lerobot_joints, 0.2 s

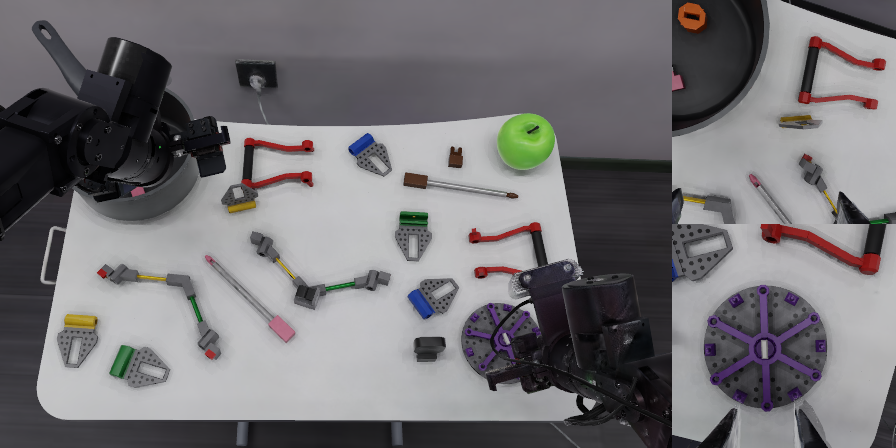R joints 13 55 24 -34 1 -3, 207 -259 100, 39 8 -92, 26 -97 2, 27. L joints -21 98 78 -42 -4 -32, 399 163 182, 41 -11 -91, 17 -97 19, 72. Camera 19 -13 841, 42 -2 -91, 0 -100 2
{"right_j1.pos": 13.1, "right_j2.pos": 54.8, "right_j3.pos": 24.3, "right_j4.pos": -34.0, "right_j5.pos": 0.6, "right_j6.pos": -3.1, "right_grip.pos": 31, "left_j1.pos": -21.3, "left_j2.pos": 97.6, "left_j3.pos": 77.9, "left_j4.pos": -42.3, "left_j5.pos": -4.3, "left_j6.pos": -31.9, "left_grip.pos": 82}

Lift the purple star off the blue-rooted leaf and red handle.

{"right_j1.pos": 13.4, "right_j2.pos": 59.1, "right_j3.pos": 26.0, "right_j4.pos": -36.2, "right_j5.pos": -0.6, "right_j6.pos": -3.9, "right_grip.pos": 30, "left_j1.pos": -23.2, "left_j2.pos": 104.9, "left_j3.pos": 84.2, "left_j4.pos": -46.5, "left_j5.pos": -5.8, "left_j6.pos": -34.8, "left_grip.pos": 82}
